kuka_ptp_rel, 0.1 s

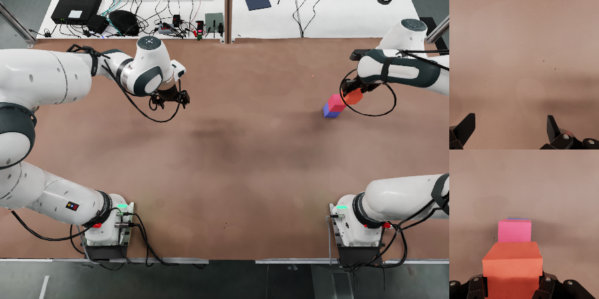R joints -3 -7 4 -140 1 134 -1, 471 -520 194, 2 0 -100, 2 -100 0, 55. L joints -21 2 -13 -134 1 136 -36, 422 253 165, -1 0 -100, 2 -100 0, 90. Camera -110 24 1019, 36 1 -93, 0 -100 0

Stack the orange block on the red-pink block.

R: PTP_REL {A1 0.02, A2 0.52, A3 -0.10, A4 -0.13, A5 0.09, A6 0.56, A7 -0.12}
R: GRIP(14.4)
